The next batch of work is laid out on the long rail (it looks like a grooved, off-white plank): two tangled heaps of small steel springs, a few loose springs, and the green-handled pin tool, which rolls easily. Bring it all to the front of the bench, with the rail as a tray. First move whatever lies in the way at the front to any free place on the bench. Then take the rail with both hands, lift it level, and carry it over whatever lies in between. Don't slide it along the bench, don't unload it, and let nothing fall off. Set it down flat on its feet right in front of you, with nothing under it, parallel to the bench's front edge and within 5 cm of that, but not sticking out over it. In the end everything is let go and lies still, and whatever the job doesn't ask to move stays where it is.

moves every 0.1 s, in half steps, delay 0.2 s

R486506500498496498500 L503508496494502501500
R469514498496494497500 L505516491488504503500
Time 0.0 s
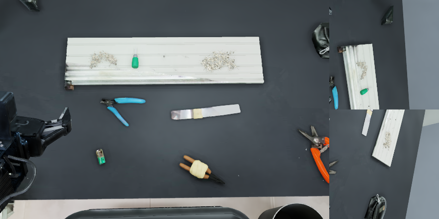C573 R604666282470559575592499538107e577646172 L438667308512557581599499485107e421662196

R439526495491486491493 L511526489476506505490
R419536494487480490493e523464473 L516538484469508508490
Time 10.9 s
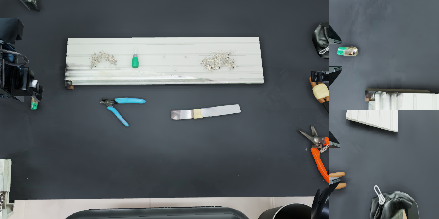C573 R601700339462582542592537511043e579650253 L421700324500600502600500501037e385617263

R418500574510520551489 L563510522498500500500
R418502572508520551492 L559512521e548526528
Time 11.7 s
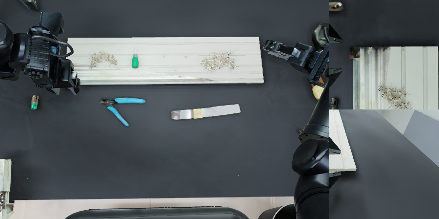C573 R575706360438553558565576501027e571641268 L437707329501600500600499501039e398623271

L496502500
hold
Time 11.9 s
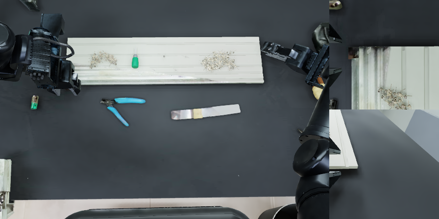C573 R574707360438553558565576501027e571641268 L438707329501600500600499501039e398623271

hold
hold
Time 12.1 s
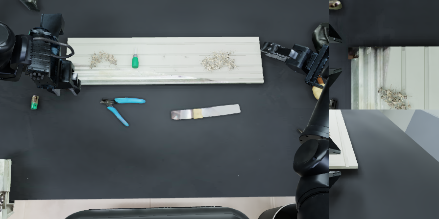C573 R574707360438553558565576501027e571641268 L438707329501600500600499501039e398623271

hold
hold
hold
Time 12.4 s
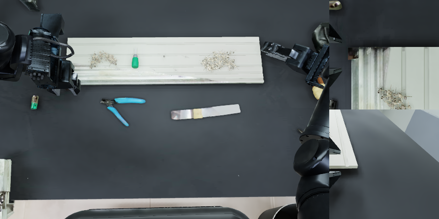C573 R574707360438553558566576501027e571641268 L437707329501600500600499501039e398624271

R492506501 L498510502
R486512500 L496520502
R476518499 L500526502
R473522497 L500528502
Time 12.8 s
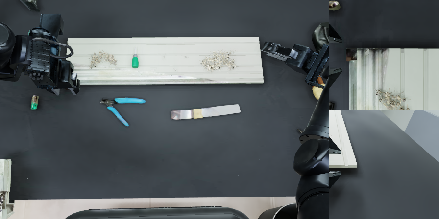C573 R574707361439553558566575501027e571641268 L437709329500600500600500501039e399624271

R475518495 L500522502
R481514496 L500514502
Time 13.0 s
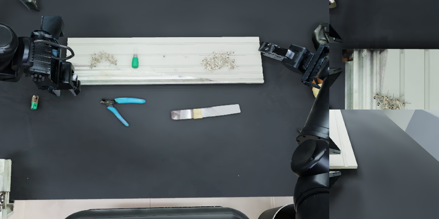C573 R572709361439553558566575501027e570641268 L437712330500600500600500501039e400625271

R488510497 L502510504
R488508497e504510487 L502510504
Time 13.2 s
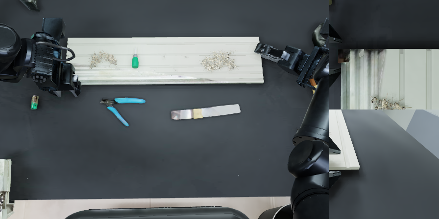C573 R570710361439553558566575501027e569642268 L436714330500600500600500501039e401625272

R492508497e508510487 L502504504500500500487
R501510492 L502500502500500500487
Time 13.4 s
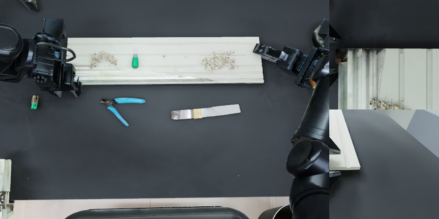C573 R568710361438552559565576501027e569642267 L436715330500600500600500501039e402625272

R503506496500500498493 L502498502500502500465
R500506496500500500493 L502498502500502500471
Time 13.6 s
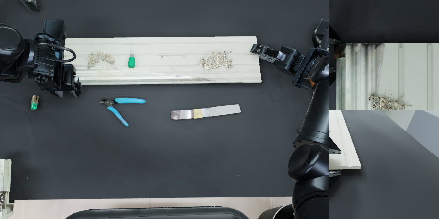C573 R569711361438553558566575501027e570643267 L436716330500600500600500502029e402625272

R498506496500500500475 L506498501500500500479
R498504496498500502478 L506498501500500500479
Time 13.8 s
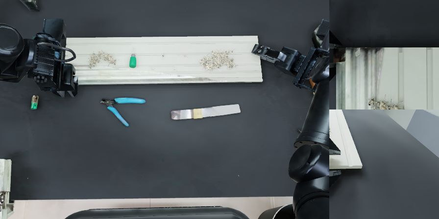C573 R569711361439553558566575501024e570643267 L436716331500600500600500501022e402625272

R496502497500500502482 L506498501500500498479
R496502499500500500482 L504498501
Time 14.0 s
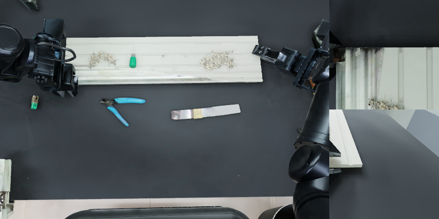C573 R569711361439553558566575501019e570643266 L436716331499600500600501501022e403625273

R496502499500500500482 L504498501
R496496499 L504492501
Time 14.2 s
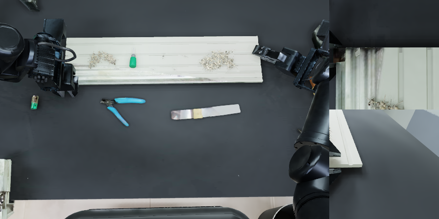C573 R569711360439553559566575501019e570643266 L436716331500600500600500501022e403625273

R496490499 L504486500
R496478500 L504476501
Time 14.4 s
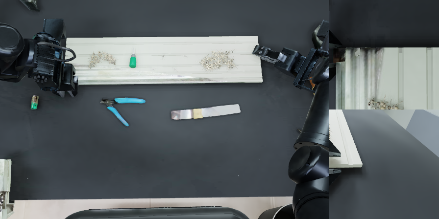C573 R569711360439553558566575500019e570644266 L436716330500600499600500501022e402625273

R497470504e505506491 L502468504
R495462507e509506489 L503460508
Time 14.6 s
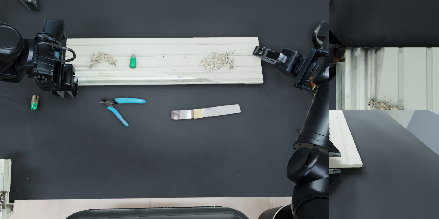C573 R569710359439554558566575499019e569644265 L436714330499600499600501501022e402625272

R498460502 L505456507
R498462502 L505458507
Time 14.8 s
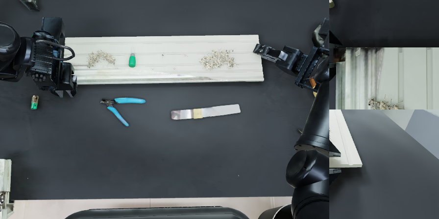C573 R569707360439554558566575499019e570645264 L436711330499600499600501502022e400624272

R497464504 L505460507
R497472504 L503468508
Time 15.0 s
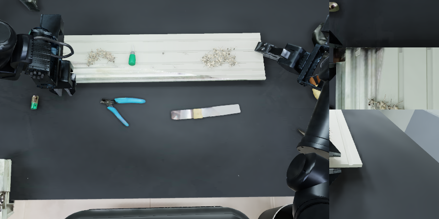C573 R569704360439554558566575499019e570646263 L436708330499600499600501501022e399623272

R497476504 L503472508
R497484504 L503480508
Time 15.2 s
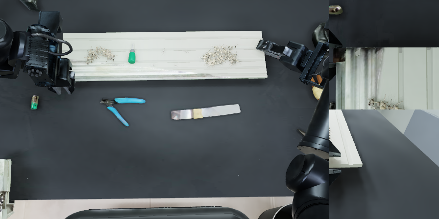C573 R569701360439554558566575499019e569646263 L436706330499600499600501501022e398623272

R497490504e510500497 L503486508
R494492503e510500497 L503490506
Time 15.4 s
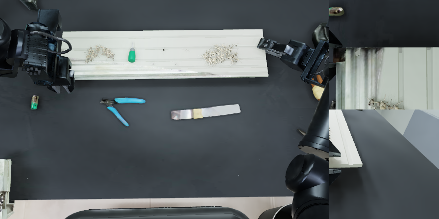C573 R569700360439554558566575499019e570646263 L436705330499600499600501501022e398622271

R498494500 L505490505
R496494502 L505490505
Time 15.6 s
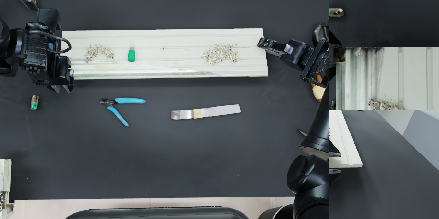C573 R569700360439554558566575500019e570646263 L436704330499600499600501501022e398622271

R496494502 L505492505
R496494502 L505492505
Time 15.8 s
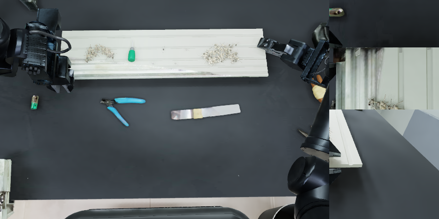C573 R569700360439554558566575500019e570646262 L436704330499600499600501501022e398622271

R496496502 L504494503
R496496502 L504494503
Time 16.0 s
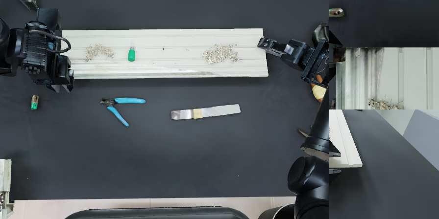C573 R569700360439554558566575500019e570646262 L436704330499600499600501501022e398622271

R498496502 L504496503
R498498502 L504496503
R496498502 L504496501
R496496500 L504496501
R498496500 L504498501
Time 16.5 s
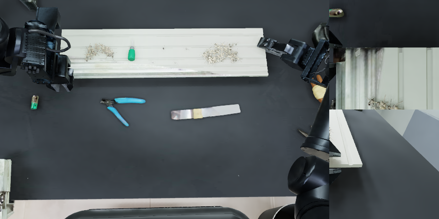C573 R569700360439554558566575500019e570646263 L436703330499600499600501501022e398622271

L504498501
L504498501
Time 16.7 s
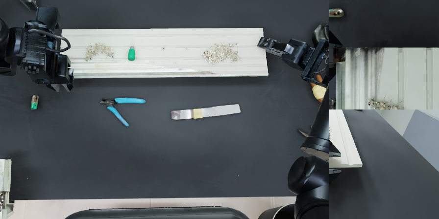C573 R569699360439554559566575500019e570646263 L436703330500600499600500501022e398622271

L504498501
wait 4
R497500492 L503498494
R496500484 L502498486
R497500472 L503500473
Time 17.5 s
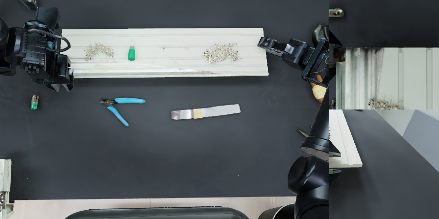C573 R569699360439553559566575500019e570647262 L436703330500600500600500501022e397622271

R496502464 L504502463
R496504452 L502502453
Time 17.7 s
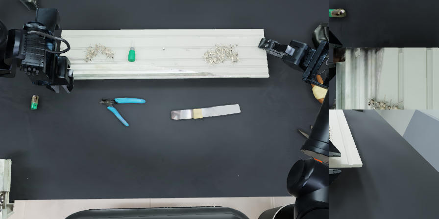C573 R569699357439554559566575501019e570649260 L436703328500600500600500501022e395622269

R495504444e505534443 L501502443
R496504434e506536435 L502504435
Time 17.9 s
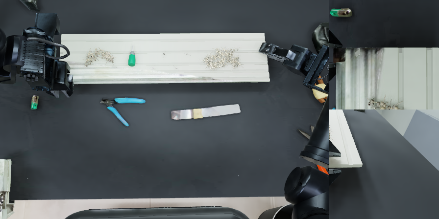C573 R569699354439554559566575501019e570651257 L436703325500600500600500501022e393622267

R499508426 L505504429
R497508424 L503504427
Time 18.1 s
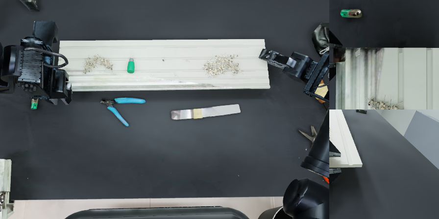C573 R569698347439553559566575501019e570655250 L436703318500600500600500502022e388623262

R495506424 L501502427
R497504424 L501502427500502500490
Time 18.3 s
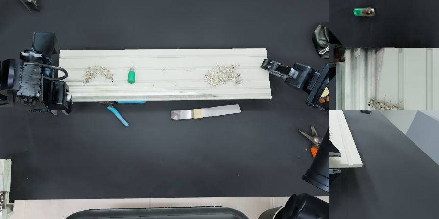C573 R569699340439553559566575501019e570658244 L436703311500600500600500502022e384623257

R497504424 L501502427
R497504424 L501502427
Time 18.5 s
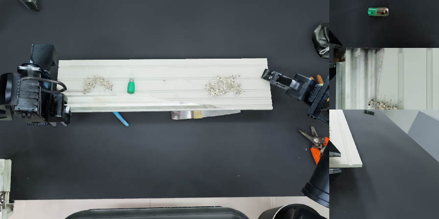C573 R569699333439553559566575501019e569660237 L436703304500600500600500501022e380622253

R495504426e507512427 L501502427
R495504426e507510425 L501502427
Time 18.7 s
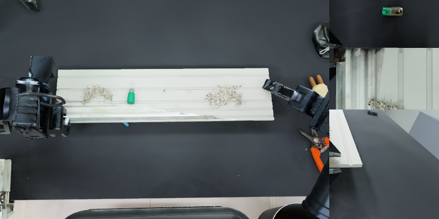C573 R569699326439553559566575501019e569662230 L436703297500600500600500501022e377621249

R498504422 L505502427
R498504422 L503504425
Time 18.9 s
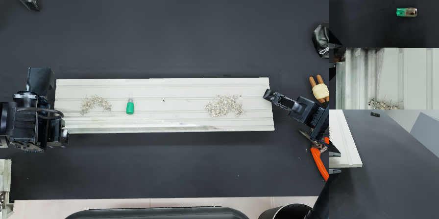C573 R569699319439553559566575501019e569663224 L436703290499600501600501501022e375620245

R497504424 L501504425
R497504424 L501504425
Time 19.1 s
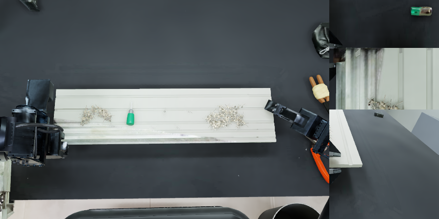C573 R569699312439553559566575501019e569664217 L436703283499600501600501501022e372618241

R497502424 L503504425
R495502430 L501504429
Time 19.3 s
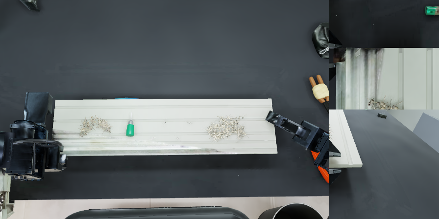C573 R569699307439553559566575501019e568664212 L436703278499600501600501501022e371617238

R496502434e507484427 L502504433
R496512448e514482436 L502514447
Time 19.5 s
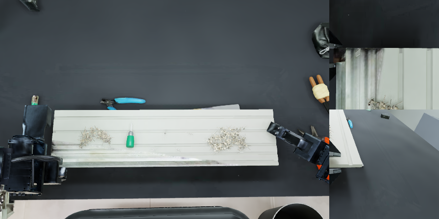C573 R569699298439553559566575500019e567663203 L436703270499600501600501501022e369614234

R499524456 L505524457
R497532474 L503532473
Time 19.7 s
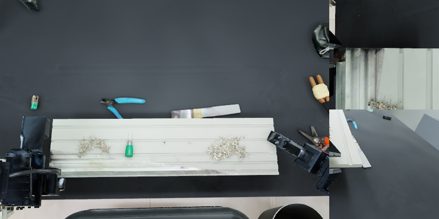C573 R569700293439553559566575501019e568662198 L436704265499600501600501501022e368614232

R497536488 L502536486
R495536495e520490483 L503538494
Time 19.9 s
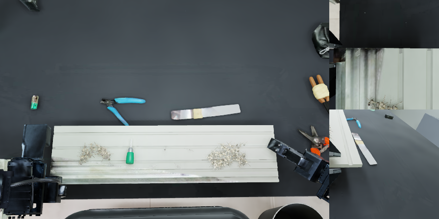C573 R569703290439553559566575501019e568661194 L436706262499600501600501501022e368614231

R496532497e526488483 L503536494
R497526492 L503528492
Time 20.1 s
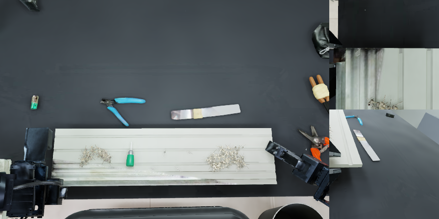C573 R569706291439553560566575501019e570660193 L436710262499600501600501501022e368616231

R497520494 L503522494
R496514499 L503518496
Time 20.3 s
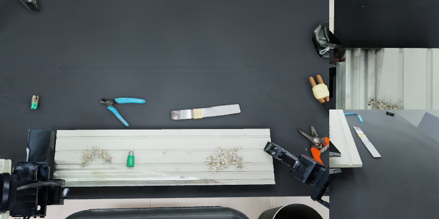C573 R569709290439553559566575500019e571659192 L436713262499600500600501501022e369617232

R496512499e523490489 L503516496
R496506499e523490489 L501510496
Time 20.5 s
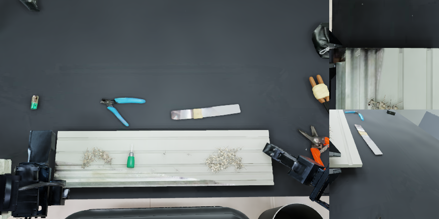C573 R569711290439553559566575500019e572659192 L436714262499600500600501501022e369618232

R497504492 L503506494
R497502494 L503504496
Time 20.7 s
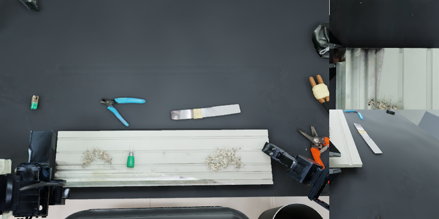C573 R569711291439553559566575501019e573658191 L436715262499600500600501501022e370618232

R498502496 L501504496
R496502497 L501504496
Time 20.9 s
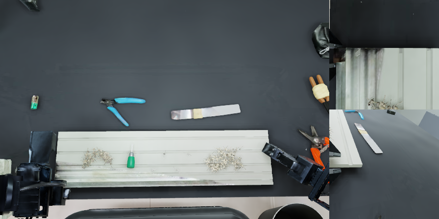C573 R569711290439553559566575501019e574658191 L436715262500600500600500501022e370618232

R496502497 L501504496
R498502496 L502502498
R498502496
R496502497 L502502498
R496502497
R496502497
R496502497
R496502497
R496500497498500500514 L502502498500502500514
R496500497 L502502498500502500505
R496500497498500500505 L502502498500502500511
R504502500e517490492 L496502499498502502506
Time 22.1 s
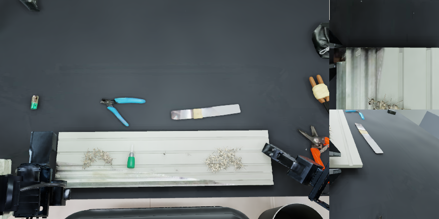C573 R568711290438553559565576501028e574658191 L437715262501600500600499501029e370619232

R504502500e517490492 L496502499498500502510
R505502495 L494502499500500502507
